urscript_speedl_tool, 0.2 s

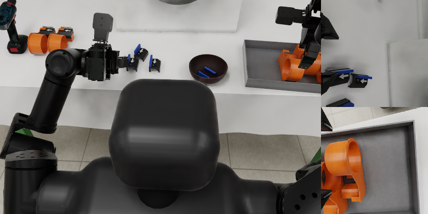R 454 597 752, -3 99 14, 29 -13 95, 93. L -167 626 799, 5 58 82, 100 3 -8, 60. Camera 685, -1 74 68, 100 2 0

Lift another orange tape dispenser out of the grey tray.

speedl(in_tool([-0.087, 0.015, 0.000, 0.12, -0.20, -0.11]), a=5) # right
rq_move(22) # right
speedl(in_tool([-0.002, 0.141, -0.009, -0.04, -0.17, -0.05]), a=5) # left
rq_move(104) # left
